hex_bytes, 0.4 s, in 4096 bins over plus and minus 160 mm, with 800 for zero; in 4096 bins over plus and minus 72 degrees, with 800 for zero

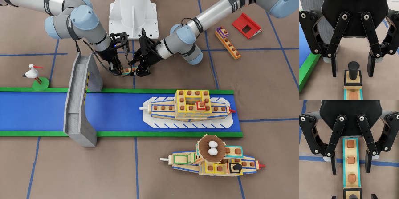R -107 747 507, 27 96 4, 16 0 -99, 57. L -53 769 517, -75 65 -12, -16 0 99, 57. Camera 791, 4 91 42, 100 -5 0

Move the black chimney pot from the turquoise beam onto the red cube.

8047FD8068008008005757F680280480080080057A
